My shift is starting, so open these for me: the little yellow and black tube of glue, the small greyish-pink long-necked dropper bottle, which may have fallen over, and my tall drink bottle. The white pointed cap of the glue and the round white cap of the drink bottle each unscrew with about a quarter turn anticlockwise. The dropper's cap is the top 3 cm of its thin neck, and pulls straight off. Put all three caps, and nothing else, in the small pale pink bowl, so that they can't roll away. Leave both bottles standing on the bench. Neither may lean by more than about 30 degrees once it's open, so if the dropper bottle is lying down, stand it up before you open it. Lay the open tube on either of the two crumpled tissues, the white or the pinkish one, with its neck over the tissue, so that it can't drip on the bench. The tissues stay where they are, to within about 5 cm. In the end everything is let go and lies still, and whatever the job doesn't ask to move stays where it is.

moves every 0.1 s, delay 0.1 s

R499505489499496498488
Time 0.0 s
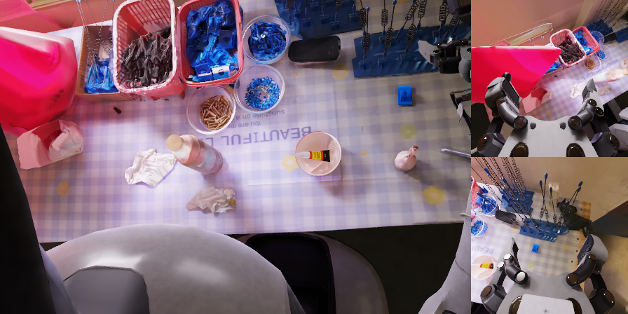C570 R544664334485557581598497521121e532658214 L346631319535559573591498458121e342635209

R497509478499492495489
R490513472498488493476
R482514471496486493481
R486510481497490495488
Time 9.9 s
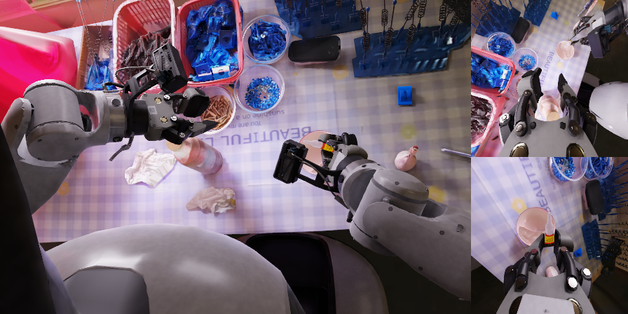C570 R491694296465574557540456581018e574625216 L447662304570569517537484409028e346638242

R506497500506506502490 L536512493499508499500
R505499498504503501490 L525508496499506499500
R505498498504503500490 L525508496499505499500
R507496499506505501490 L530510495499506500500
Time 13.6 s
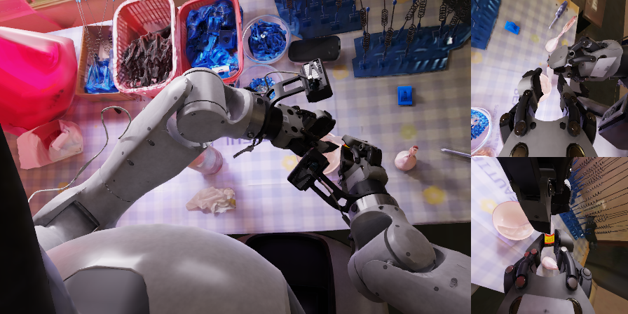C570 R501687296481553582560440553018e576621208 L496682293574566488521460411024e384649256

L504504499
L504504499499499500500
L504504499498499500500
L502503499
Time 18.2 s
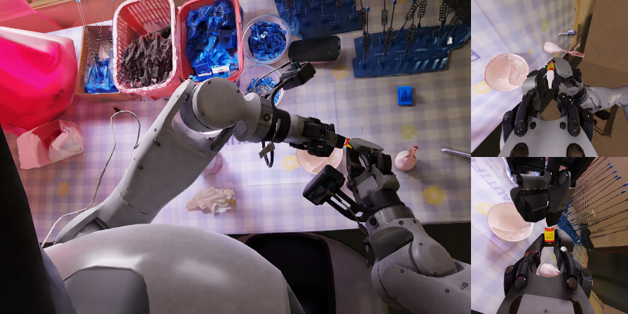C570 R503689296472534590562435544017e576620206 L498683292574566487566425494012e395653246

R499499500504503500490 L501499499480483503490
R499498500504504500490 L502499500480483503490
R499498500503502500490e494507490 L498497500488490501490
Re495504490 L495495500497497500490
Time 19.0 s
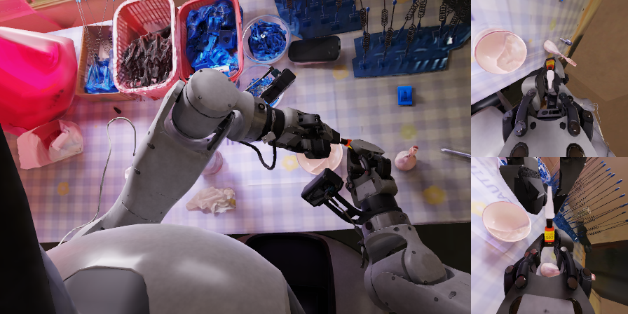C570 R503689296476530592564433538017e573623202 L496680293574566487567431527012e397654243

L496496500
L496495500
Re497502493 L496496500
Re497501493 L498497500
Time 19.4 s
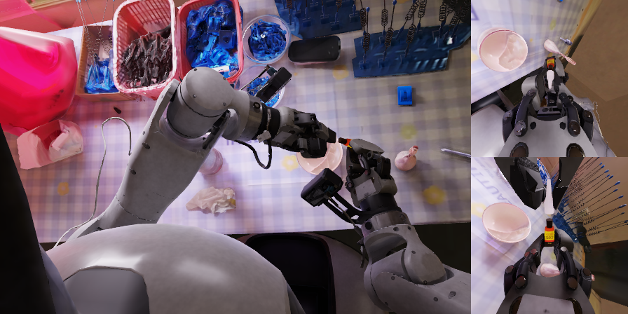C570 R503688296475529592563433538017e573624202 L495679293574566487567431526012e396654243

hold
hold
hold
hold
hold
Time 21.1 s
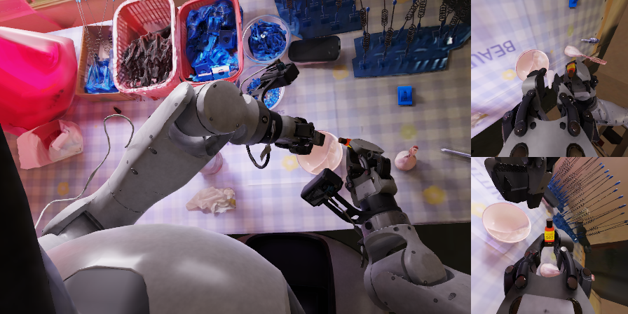C570 R503689296476529592564433538017e572624201 L488688295554584498583446483012e389651253

L498510500515510509490
L498510500514509509490
L500509499514510509490
L501510500515510509490
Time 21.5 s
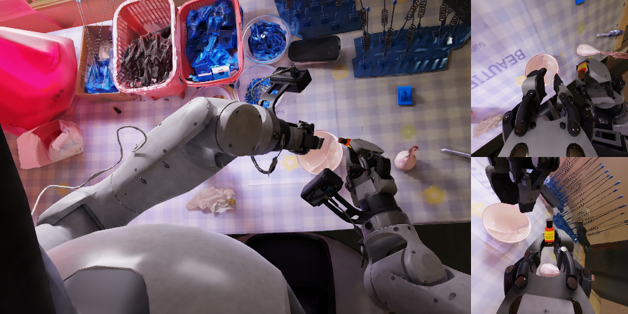C570 R503689296476529592564433538017e572624201 L487693296544590509585463462012e388649257

L502511500515510509490
L503512500514510508490
L504512501514510508490
L505513500514510509490
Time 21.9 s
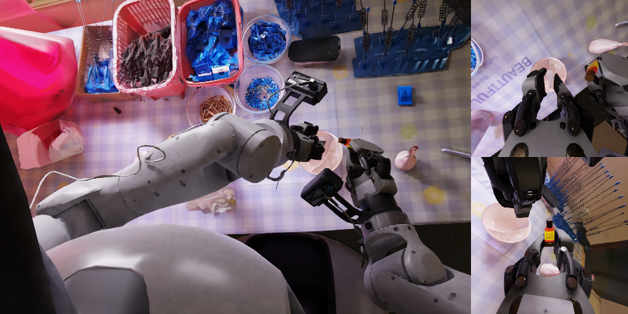C570 R503689296476529592564433538017e572624201 L488697296535591522582482445012e389647261

L505514501514510509490
L505513501513509507490
L503509501509506505490
L502508499503503503490
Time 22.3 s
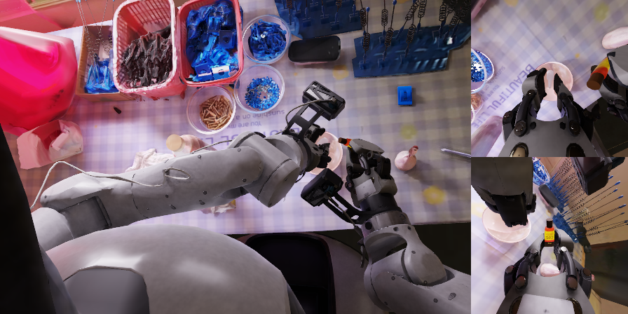C570 R503689296476529592564433538017e572624201 L489702297529590534576500435012e391646263

L502507500
L501507500e502505491
L501507499e501506490
L501507499
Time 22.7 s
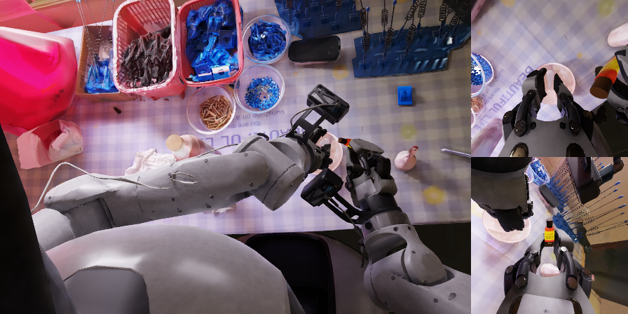C570 R503689296476529592564433538017e572624201 L489705297528590534575502434012e392646262

L501506500
L501505499
L501504499
L501502499500500499514
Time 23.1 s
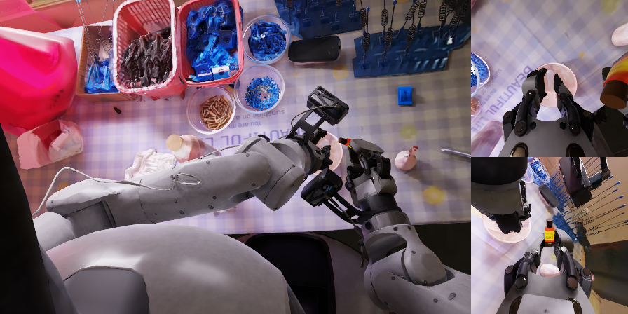C570 R503689296476529592564433538017e572624201 L489707297528590534575502434012e393647260

L501501499500500499510
L500500499500500500508
hold
hold
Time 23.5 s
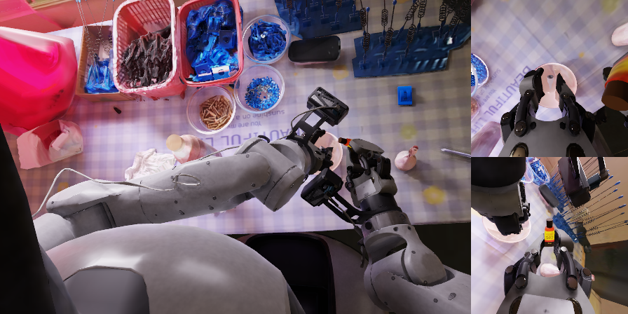C570 R503689296476529592564433538017e572624201 L489707297528590534575501434021e392647260

hold
hold
hold
hold
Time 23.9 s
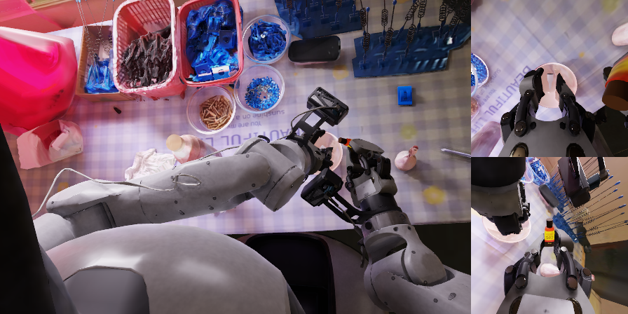C570 R503689296476529592564433538017e572624201 L489707297528590534575501434021e392647260

hold
hold
hold
R499499495497497500490 L497486498501501497500
R498497491494495499490 L494473496502501495500
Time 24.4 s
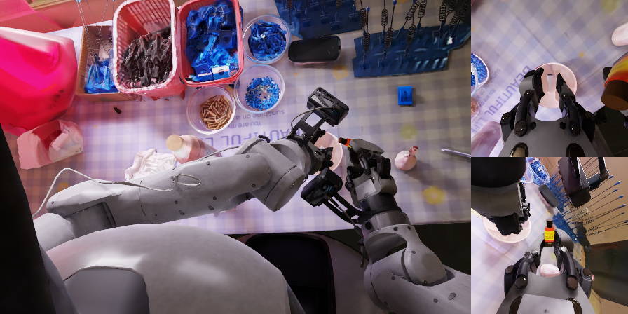C570 R503689295475531592563434540017e573622201 L489705296530589534575500433021e390647260

R493497488493493498490 L484471493503501494500
R488500487492492497490 L476474491503501493500
R486502487492492496490 L471478489502501493500
R491500492495495498490 L481487493501500495500e475503484
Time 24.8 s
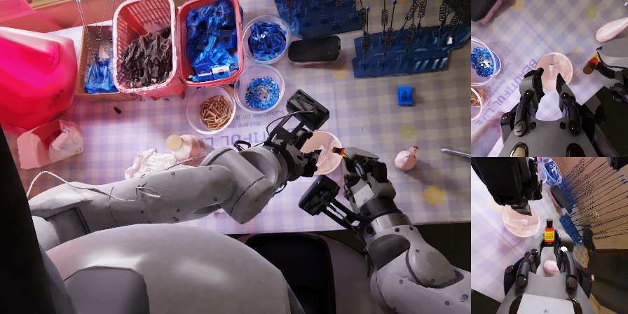C570 R499690290467542584556436554017e576618203 L482694293539584538573496432021e379647257

R488501494496496498490 L480493491502500496500e474504478
R482504492494495497490 L472495487502500495500
R477504491493494497490 L465495484502500494500
R484501495496496499490 L475497489502499496500
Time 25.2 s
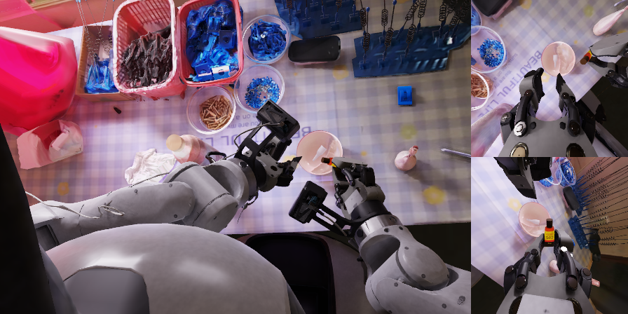C570 R493692286463551578548439563017e576619204 L472690289546579541573493432021e366647249

R483501496496497499490 L475499488502499497500
R478504494494495497490 L471498487503499496500
R472503493493495497490 L464500483503499496500e459484465
R481500497496497499490 L475501487502500497500e473489473
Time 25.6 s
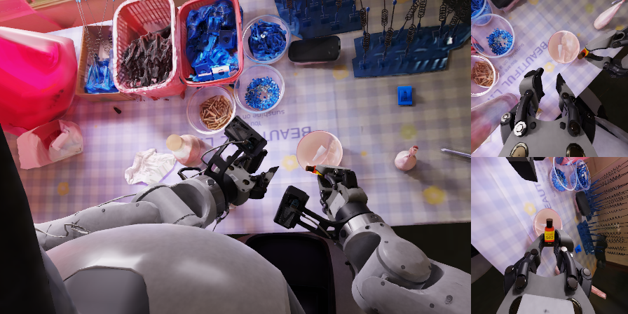C570 R486694283461559571541443571017e573624204 L462689285550574545573492432021e352643240

R479500498496497499490 L475502487502499497500
R475504496494495497490 L470500487504498496500
R469502495493495498490 L463502482503498496500
R478499498496497500490 L475502487
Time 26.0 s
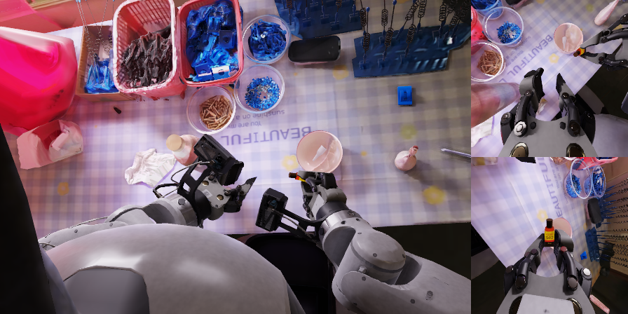C570 R477697281459567563534448578017e568631204 L451688280554568550574491433021e340634231

R477500498496497500490 L474502489502499498519
R473504496493495497490 L470498489505499495519
R467503496492494497490 L462502484505499496512
R476500500496496499490e478521503 L474503488503499499500
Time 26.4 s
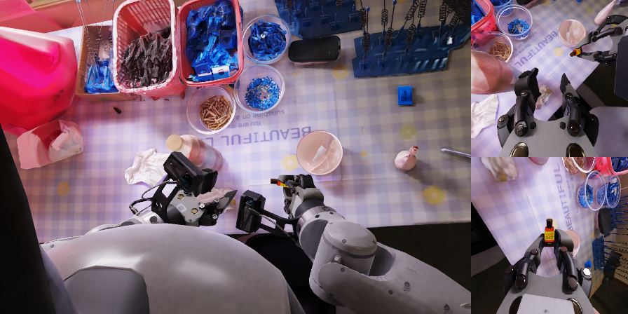C570 R467698279458574553527454585017e561640206 L440687276557561555574491434040e330622225

R475500499495497499490e476521503 L473503491503499499523
R472504496492496497490 L469498494505499496523
R463501496492494498490 L460501492505499497515
R474499500495496499490 L472502494503499499500
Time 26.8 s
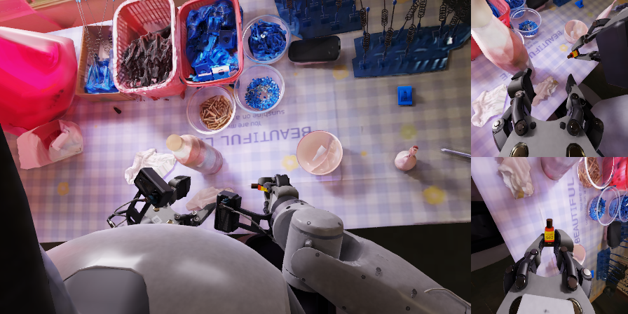C570 R457700277458580543519462590017e550649209 L429685273559553560575491434062e324610223

R475500499495496498490 L472503498503500500524
R473503497493495496490 L467500503505500498524
R465502496491494497490 L459503505506500499516
R475499500495496499490 L472503502503500500500
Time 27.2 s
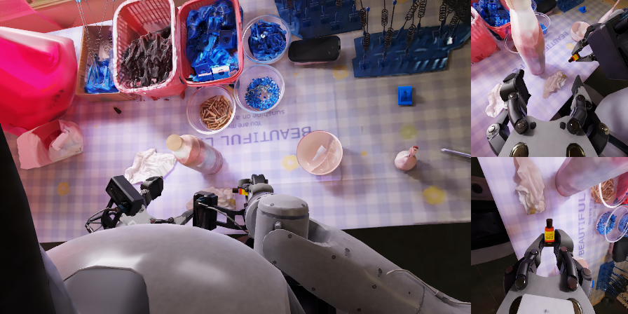C570 R447701275460586531511471595017e539655214 L417685274561547564575494434085e321600225

R477500500495496498490 L473503506503500500514
R476505496493495496490 L469501511504501499514
R470504497492494496490 L461504514505501500509
R479502499495496498490 L474502510504500500500
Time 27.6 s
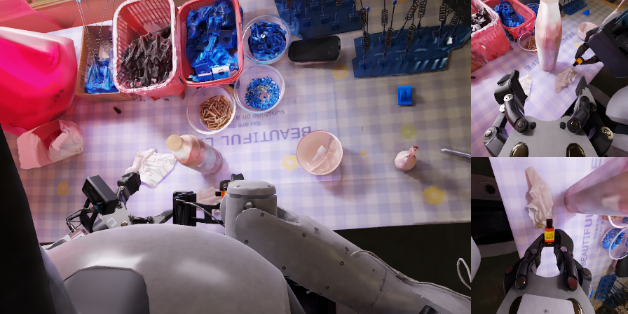C570 R438703273462590520503480598017e527659219 L406685277563542565574495433099e320594226

R481503500495497498490 L476503510504500501500
R483507497494496496490 L476502511504500500500
R482506497495496496490 L473503512503500501500
R484504498496497497490 L479502510503501500500
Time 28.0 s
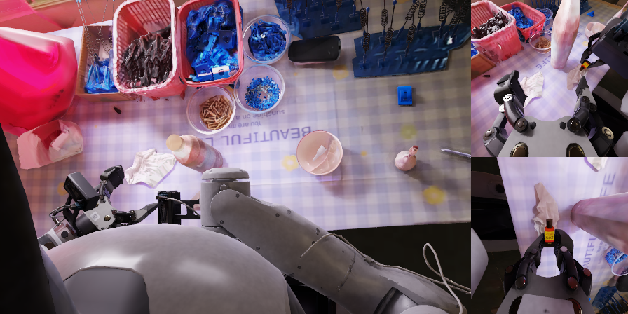C570 R432705272466593512498487599017e518660224 L398686281563539567574498432099e319591227

R487503498496497498490 L483501509
R491502499497498499490e495498517 L487501507502500501500
R496505500e503498516 L493500505
R500507502 L496501502
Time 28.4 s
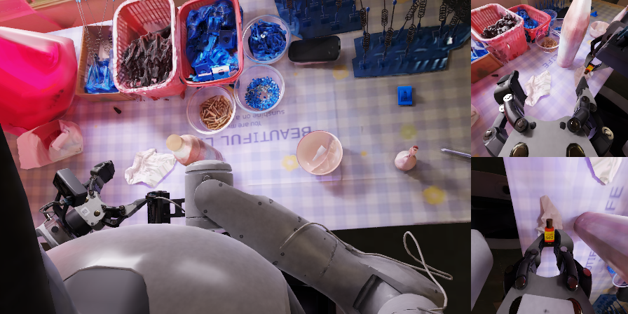C570 R427706271466594507496491600017e514660228 L393686283563538568573500432099e319590228

R502508501 L498500502
R501507500
R502506501e507498511
R502506500e508497513
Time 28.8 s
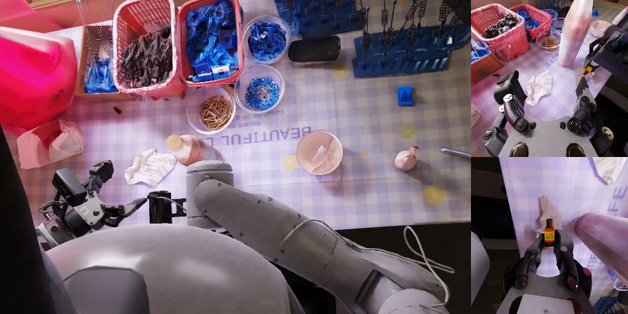C570 R427709271466594506496492600017e515660230 L393686283563537568573501432099e319590228

R503506502
R502505500
R501503500500500499514
R501501501500500499513
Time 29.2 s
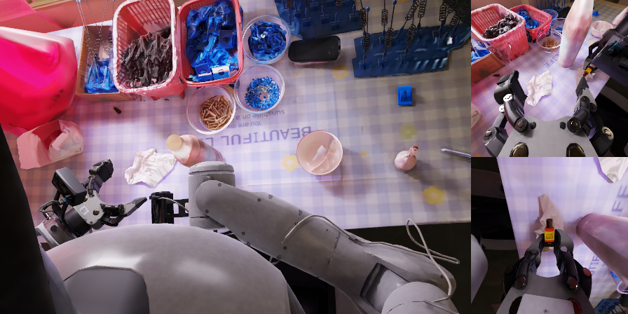C570 R428711271467594507495491600018e517659232 L393686283563537568573501432099e319590228

R501500501500500500511
hold
hold
hold
